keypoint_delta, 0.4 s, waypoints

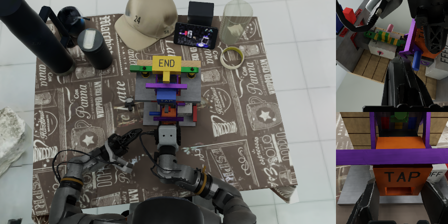R -13 809 198, 3 40 92, 100 -1 -3, 44. L -103 759 156, 83 -23 51, 29 95 -5, 0. Camera 873, -2 96 27, 100 2 0

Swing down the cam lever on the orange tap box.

R499500500546498500458499502 L530511518500500500501500500
